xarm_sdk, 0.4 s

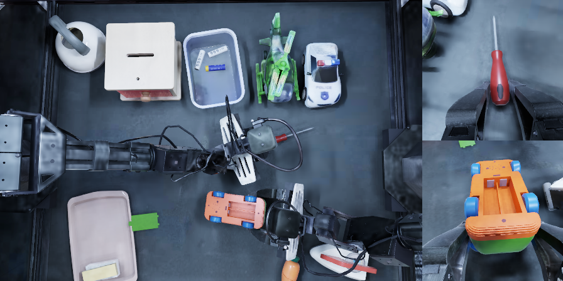R -92 -72 46, 13 82 -56, 99 -16 0, 60. L 61 -110 16, 22 -71 -67, -95 -32 2, 23. Camera -11 -10 749, 11 4 -99, 1 -100 -4
right.set_servo_cartesian([-92.0, -72.3, 46.5, -179.8, -55.9, 80.9])
right.set_gripper_position(788)
left.set_servo_cartesian([61.2, -109.9, 16.1, 178.6, -47.8, -70.6])
left.set_gripper_position(310)

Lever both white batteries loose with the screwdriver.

right.set_servo_cartesian([-92.0, -72.8, 45.9, -179.8, -55.8, 80.7])
right.set_gripper_position(248)
left.set_servo_cartesian([64.2, -110.2, 18.1, 179.0, -48.2, -70.5])
left.set_gripper_position(0)
